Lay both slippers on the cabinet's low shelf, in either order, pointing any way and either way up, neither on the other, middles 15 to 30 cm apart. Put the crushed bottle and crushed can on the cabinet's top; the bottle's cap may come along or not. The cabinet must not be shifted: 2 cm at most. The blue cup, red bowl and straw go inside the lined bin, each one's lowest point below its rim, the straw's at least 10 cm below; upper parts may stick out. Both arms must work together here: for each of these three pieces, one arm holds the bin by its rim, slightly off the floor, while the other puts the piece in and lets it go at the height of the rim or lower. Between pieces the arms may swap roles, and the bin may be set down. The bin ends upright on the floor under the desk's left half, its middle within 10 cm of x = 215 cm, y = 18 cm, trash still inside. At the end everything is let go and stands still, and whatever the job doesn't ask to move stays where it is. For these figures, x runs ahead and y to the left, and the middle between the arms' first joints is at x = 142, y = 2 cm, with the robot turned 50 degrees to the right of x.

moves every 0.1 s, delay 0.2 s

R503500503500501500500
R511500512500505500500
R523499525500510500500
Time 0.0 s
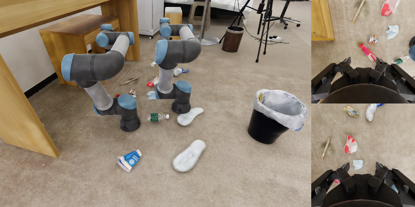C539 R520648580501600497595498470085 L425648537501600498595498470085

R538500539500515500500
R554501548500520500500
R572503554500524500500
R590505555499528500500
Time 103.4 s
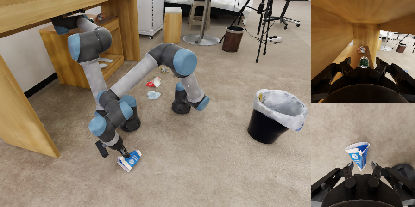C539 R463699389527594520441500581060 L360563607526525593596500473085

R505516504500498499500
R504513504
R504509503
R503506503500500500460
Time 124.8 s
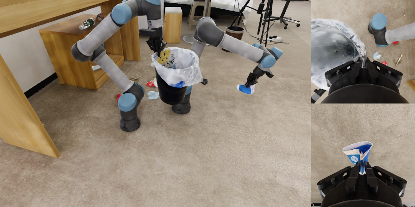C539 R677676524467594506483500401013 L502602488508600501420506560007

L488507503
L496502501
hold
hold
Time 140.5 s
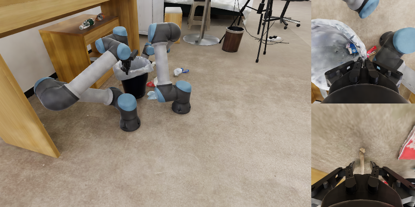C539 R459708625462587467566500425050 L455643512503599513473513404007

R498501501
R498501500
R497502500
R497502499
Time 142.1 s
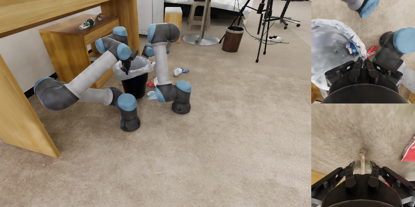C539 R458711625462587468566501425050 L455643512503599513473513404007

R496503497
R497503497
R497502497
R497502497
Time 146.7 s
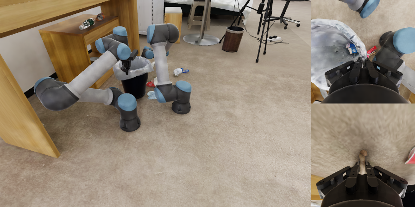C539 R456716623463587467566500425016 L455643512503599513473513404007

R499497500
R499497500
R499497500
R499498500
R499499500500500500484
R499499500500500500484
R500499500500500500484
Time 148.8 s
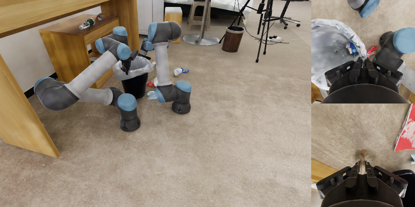C539 R456697623463587467566500425016 L455643512503599513473513404007

hold
R500497500
R499488497499502498490
R499474493497506496490
R498459488496509493490
R499447482495512491490
R499436474494514489490
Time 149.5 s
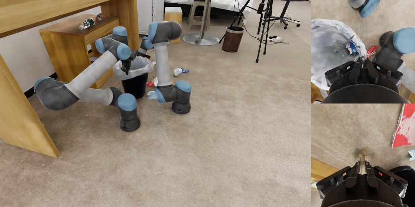C539 R456689620464587466562495421016 L455643512503599513473513404007

R501427467494517488490
R503420459494518487490
R507416452494520486490
R511414444494521485490
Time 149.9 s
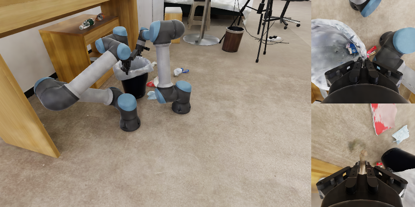C539 R456664609471590466543481412016 L455643512503599513473513404007

R515414437495522485490
R519416431495522485490
R523420426496522485490
R527426424497521485490
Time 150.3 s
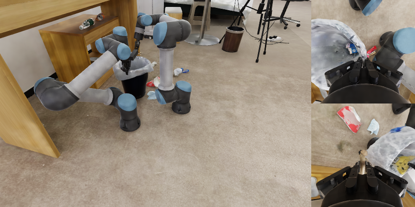C539 R462634587479592466513468406016 L455643512503599513473513404007

R530434424498520486490
R531442427499519487490
R531451432499518489490
R529459439500515490490
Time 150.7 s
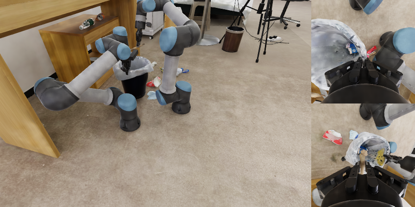C539 R474607557488594468479466408016 L455643512503599513473513404007

R525469449500512492490
R519478462500509494490
R512487477500506496490
R505494490500503498490
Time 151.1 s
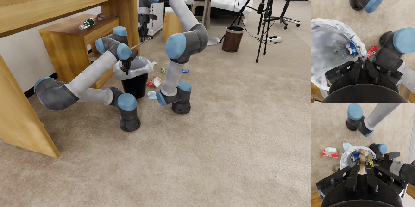C539 R482596540492595469464469412016 L455643512503599513473513404007

R501498498
hold
hold
hold
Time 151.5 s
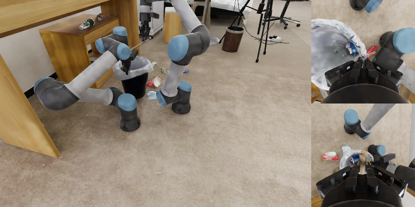C539 R484595538493595469461469413016 L455643512503599513473513404007

R498503502499500499490
R495512504495502495490
R489525508491505488490
R483539510488508481490
R479550509487509475490
R477558506487509470490
R477562502489508467490
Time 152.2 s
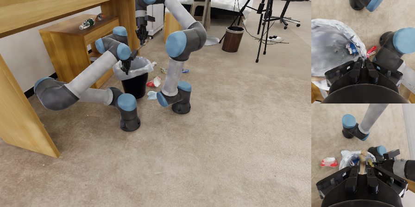C539 R479606541509590458448468421016 L455643512503599513473513404007

R478563497491506466490
R482560493494504468490
R485553491496502471490
R489542492499501477490
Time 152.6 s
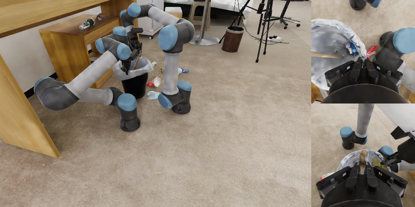C539 R471628541539575447431485429016 L455643512503599513473513404007

R493528494499501485490
R498514497500500493490
R500505498
R500502499
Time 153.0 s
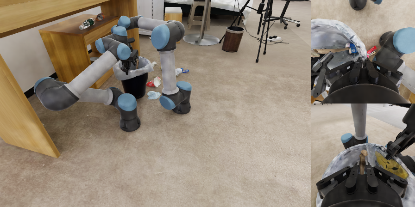C539 R468639538553565446429500430016 L455643512503599513473513404007

R500502499
R500503499
R500502499
R500502499
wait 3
R500502500499500500536
R500501500499500500536
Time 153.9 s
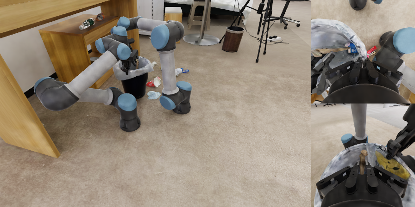C539 R468639538554565446429500430016 L455643512503599513473513404007

R500501500500500500536
R500501500500501500526
R500501500500501500513
hold
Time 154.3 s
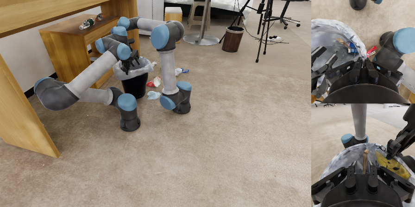C539 R468639538554565446429500430051 L455643512503599513473513404007

hold
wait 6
R497478503
R495456506
R492439508500500500534
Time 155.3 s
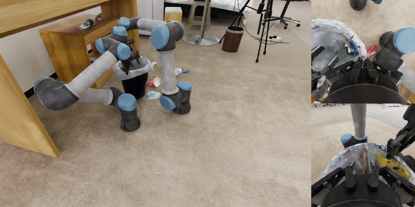C539 R468638538554564445429500430052 L455643512503599513473513404007

R492440508500500500534
R494462506500500500532
R497484503500500500520
R499501501500500500507
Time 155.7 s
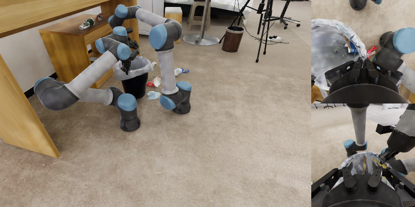C539 R465617541553564445428500430078 L455643512503599513473513404007

hold
R499501501
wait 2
R501504512502502501500
R505514539506510504500
R514525571511519507500
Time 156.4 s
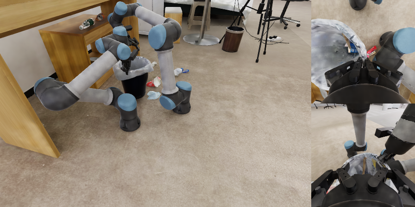C539 R465617541553565445428500430085 L455643512503599513473513404007

R525531590515526509500
R532528587516525508500
R528519562512518505500
R515508529506508502500
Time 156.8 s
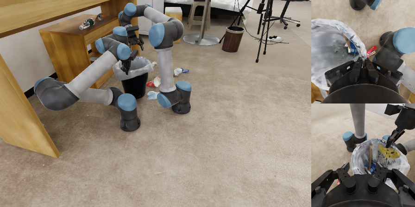C539 R472627570531578445412501453085 L455643512503599513473513404007

R504501507
hold
hold
hold
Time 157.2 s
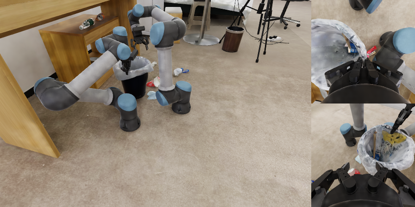C539 R476630577525581447409502459085 L455643512503599513473513404007

R502507505500503500500
R508528519499513500500
R519557537497525501500
R532583550495537501500
R544599552493544502500
R553605547492548502500
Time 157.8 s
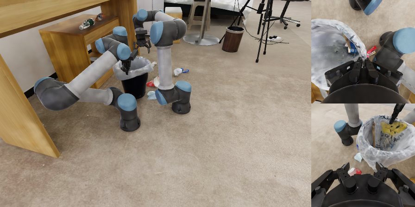C539 R481646588510580440401500484085 L455643512503599513473513404007

R556601535492548502500
R552588523492543502500
R542569512493535502500
R527544505495522502500
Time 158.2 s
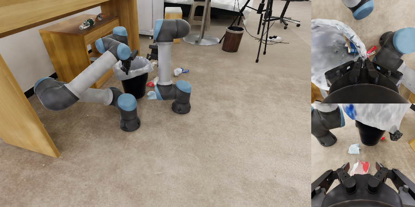C539 R500682603471574439409499542085 L455643512503599513473513404007

R512520501498510501500
R503506500
hold
hold
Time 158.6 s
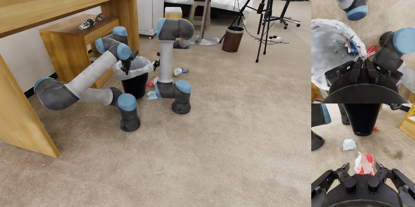C539 R507692604459571443419500558085 L455643512503599513473513404007

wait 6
R498505497499501500490
R496510495499501500490
R495514493500501500491
R494515493
R495511494
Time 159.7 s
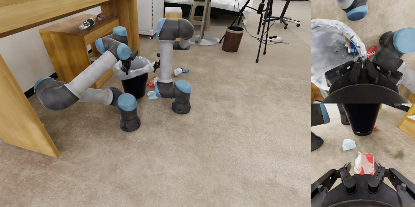C539 R506696603458571443419500559075 L455643512503599513473513404007

R495511494
R495511493
R493514492500501500500
R493514492
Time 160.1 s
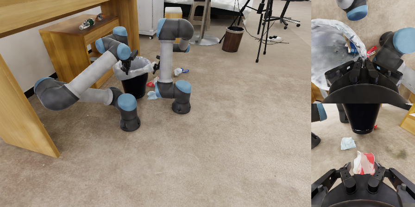C539 R505700601458571443420500559075 L455643512503599513473513404007

R494511494
R496508495
R496505497
R497503498499500500460
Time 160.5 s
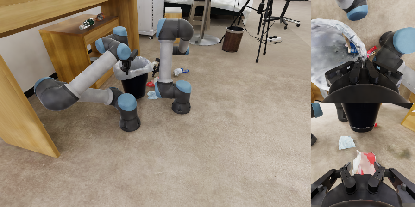C539 R503704598457571444420499560075 L455643512503599513473513404007

R498501499499500500460
R499500499500500500460
R499500500500500500460
R499500500500500500460
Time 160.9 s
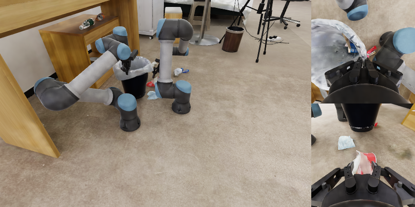C539 R503705598457570444420500560037 L455643512503599513473513404007

R499499500500500500468
R500499500500500499473
R500499500500500499473
R500499500500500500473
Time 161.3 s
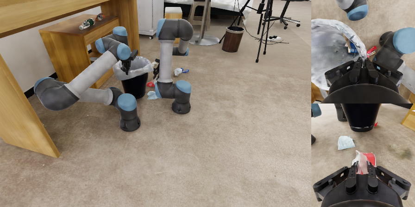C539 R503705598457570444421500561027 L455643512503599513473513404007

hold
hold
hold
hold
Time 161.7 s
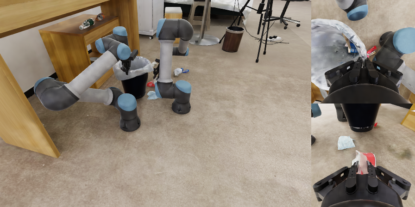C539 R503705598457570444421500561026 L455643512503599513473513404007

R500482500
R500464500
R500451500
R500450501
R500467502
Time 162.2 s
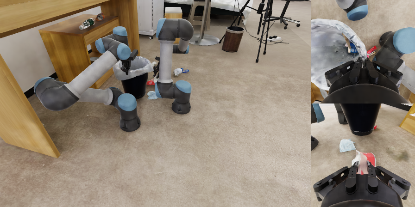C539 R503696597457570443421500561026 L455643512503599513473513404007

R500484502
R500497502
R500497501
R500497501
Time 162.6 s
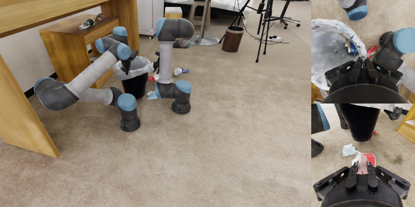C539 R503688598457570443421500561025 L455643512503599513473513404007

R500498501
R500498501
R500498501
R497491503503498499490
R489470506509496499490
R477439509518492499490
R464406505526488500490
R454379493533485502490
R449360472536483503490
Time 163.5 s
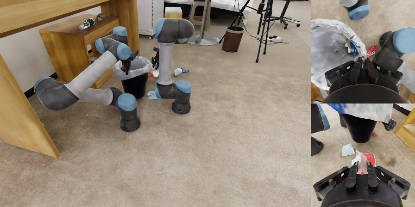C539 R496670600461580453416490553025 L455643512503599513473513404007

R466405475524489503490
R468401460524488503490
R471392441527487505490
R475403446524488505490
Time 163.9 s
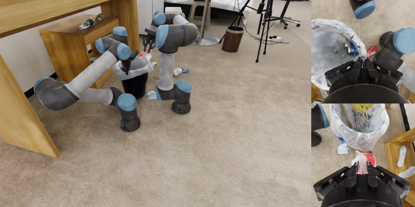C539 R482633592464590476410473533025 L455643512503599513473513404007

R484415439522489506490
R490421434521489506490
R491409418524488507490
R498444444515493505490
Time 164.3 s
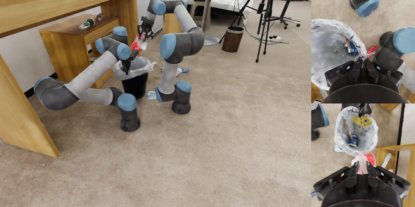C539 R474593565458591502410458504025 L455643512503599513473513404007

R500474473507497502490
R500492491
R499497497
R499498498
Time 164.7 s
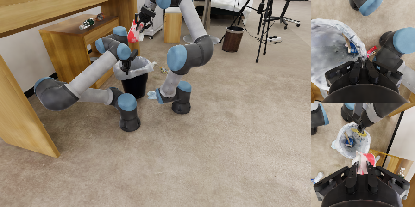C539 R474583555455589508411455496024 L455643512503599513473513404007

R500498499
R500498499
R500498499
R500498499
R500498499
R498511498499498498490
R492547496496495490490
R485594489494490480490
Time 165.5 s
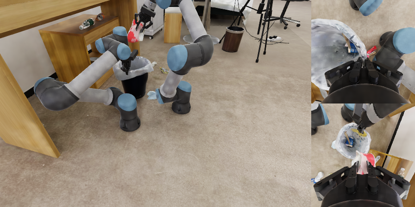C539 R474583554455589508411455496024 L455643512503599513473513404007

R483630478495487471490
R487639466498485469490
R495622462501486472490
R501583470502490481490
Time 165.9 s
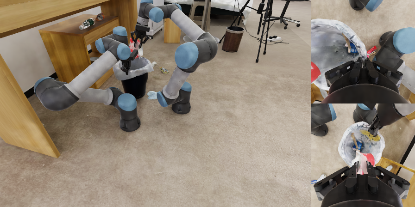C539 R469629546488599499402488482024 L455643512503599513473513404007

R502539484501495491490
R501511495
hold
hold
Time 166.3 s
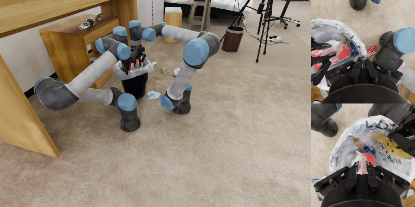C539 R469644540500600500403500475024 L455643512503599513473513404007

hold
R500501500500500500536
R500501500500500500536
R500501500500500500536
R501501500500500500527
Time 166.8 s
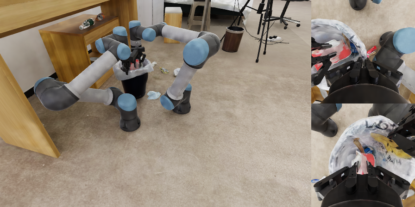C539 R469644540500600500403500475033 L455643512503599513473513404007

R501501500500500500515
hold
hold
hold
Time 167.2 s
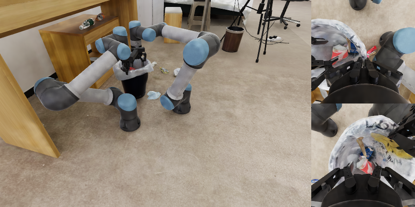C539 R469644540500600500403500475060 L455643512503599513473513404007

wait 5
R500476500
R500452500
R499433500500500500525
R499434500500500500525
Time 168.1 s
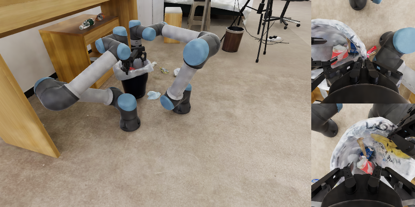C539 R469637540500600500403500475060 L455643512503599513473513404007

R499458500500500500524
R499482500500500500511
hold
hold
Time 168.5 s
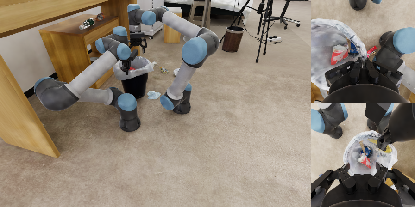C539 R469620540500600500403500475085 L455643512503599513473513404007

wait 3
L499499500500498500493
L495498503500493500493
L489495506500487500493
L483493509500480500493
L477490511500473500493
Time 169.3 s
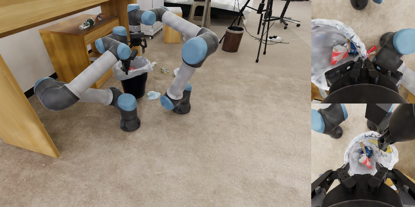C539 R469620540500600500403500475085 L453642513502599513481513403007

L471489513499467500493
L464488515499463500493
L458488514499461501493
L453489512499459501493
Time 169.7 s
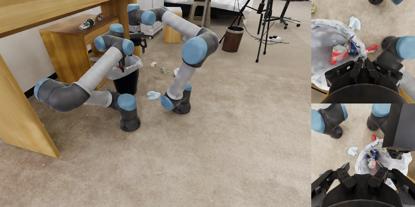C539 R469620540500600500403500475085 L441638518497599511524512404007

L449490509499458501493
L445491506500458500493
L443493502500460500493
L443494497500462500493
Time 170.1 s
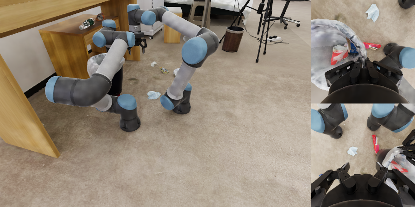C539 R469620540500600500403500475085 L423635520491599507569511429007

L446496494499465500493
L451497491499468501493
L458498490499474501493
L468499491500480501493
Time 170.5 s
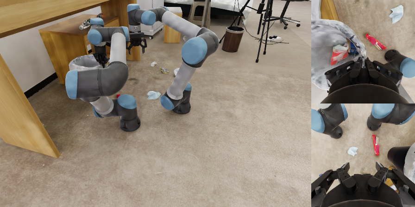C539 R469620540500600500403500475085 L406634518489599502591511460007

L480499494500488500493
L491499498500495500493
L497499500
hold
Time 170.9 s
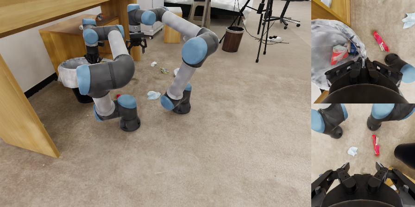C539 R469620540500600500403500475085 L397634515489599499597511477007

hold
hold
L494500501501497500493
L478502504501490500493
L455506506501481501493
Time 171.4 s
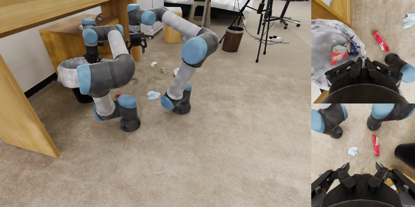C539 R469620540500600500403500475085 L397634516488599500597511478007

L431511505501473501493
L415517497501468501493
L407523486501467501493
L411526476501469501493
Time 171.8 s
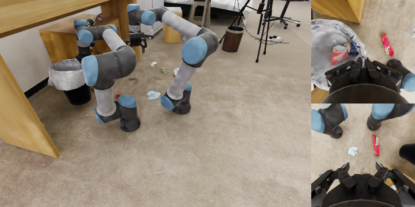C539 R469620540500600500403500475085 L375638517488599497599512507007

L425524473501474501493
L450517478501483501493
L477508489501492501493
L494502497
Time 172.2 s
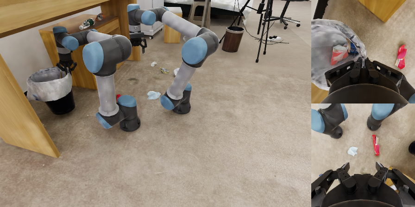C539 R469620540500600500403500475085 L348646508488599494591513540007

hold
hold
hold
L500507500
